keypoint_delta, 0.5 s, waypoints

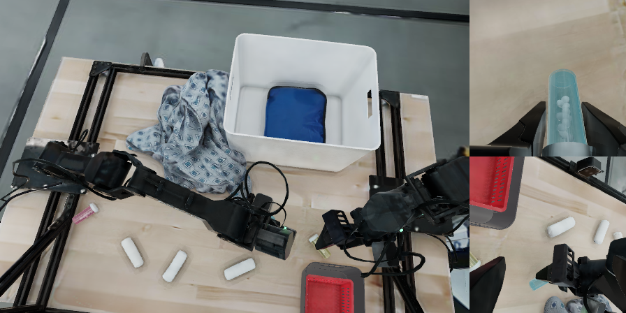R 208 655 63, -55 77 -33, -80 -60 -5, 77. L 95 826 126, 40 89 20, 85 -29 -43, 25. Camera 873, 1 93 36, 100 -2 0

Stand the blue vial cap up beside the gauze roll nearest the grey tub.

R500500500504503500496497500 L494488513457521456473512429
